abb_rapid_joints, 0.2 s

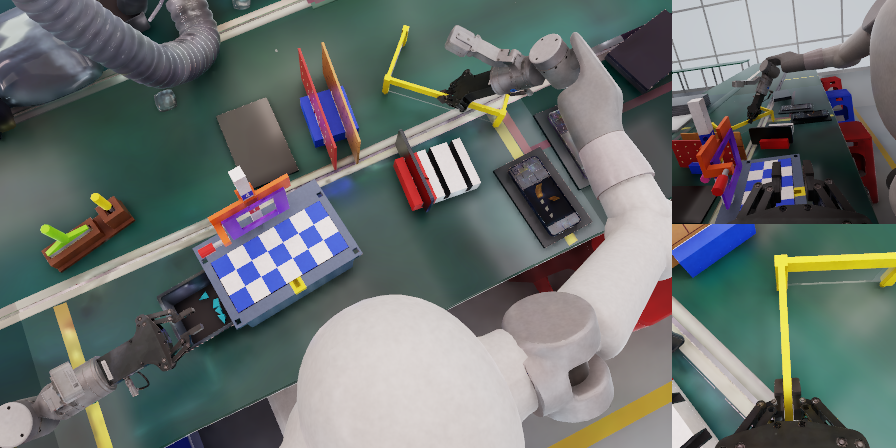R joints 36 63 -34 -63 26 23 62, 519 -416 58, 44 45 -78, 72 -70 0, 7. L joints 47 68 -32 -111 -71 -15 -77, 256 206 265, 12 -99 2, -99 -12 -9, 20. Camera 90 43 1037, 26 -12 -96, -42 -91 0
T_ROB_R: MoveAbsJ [36.1,63.0,-34.4,-63.0,26.2,23.1,62.1], vmax, fine, tool0;
T_ROB_R: g_MoveTo 6.9;
T_ROB_L: MoveAbsJ [47.2,68.5,-32.3,-111.2,-70.9,-15.2,-76.8], vmax, fine, tool0;
T_ROB_L: g_MoveTo 20.3;

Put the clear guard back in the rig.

T_ROB_R: MoveAbsJ [36.8,63.9,-34.1,-64.2,26.3,24.5,62.8], vmax, fine, tool0;
T_ROB_R: g_MoveTo 0.0;
T_ROB_L: g_MoveTo 21.4;
